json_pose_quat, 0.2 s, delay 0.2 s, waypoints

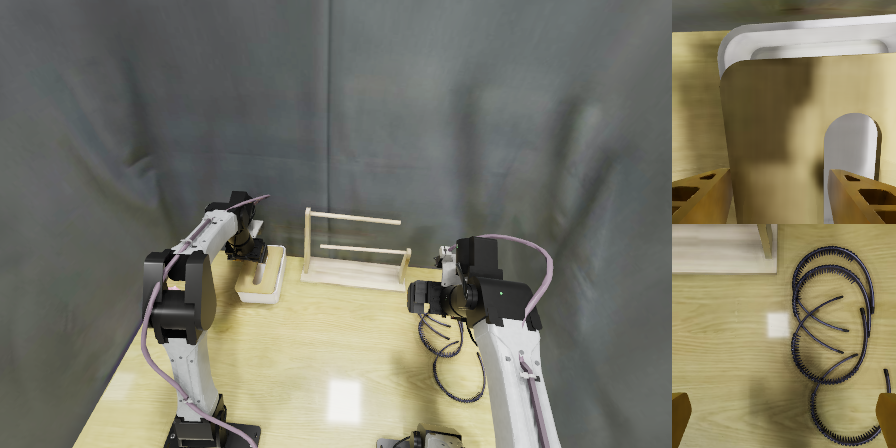R 259 -239 239, 47 0 -88, -1 -100 0, 94. L 434 254 87, 20 0 -98, -2 -100 0, 46. Camera -71 -19 808, 68 3 -73, 8 -100 3
{"right": {"position": [0.259, -0.239, 0.239], "rotation": [0.000, -0.970, 0.004, -0.244], "gripper": 0.094}, "left": {"position": [0.434, 0.254, 0.087], "rotation": [0.000, 0.995, -0.012, 0.102], "gripper": 0.046}}

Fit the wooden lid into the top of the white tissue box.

{"right": {"position": [0.259, -0.239, 0.238], "rotation": [-0.001, -0.969, 0.004, -0.248]}, "left": {"position": [0.437, 0.255, 0.077], "rotation": [-0.002, 0.995, -0.004, 0.098], "gripper": 0.001}}
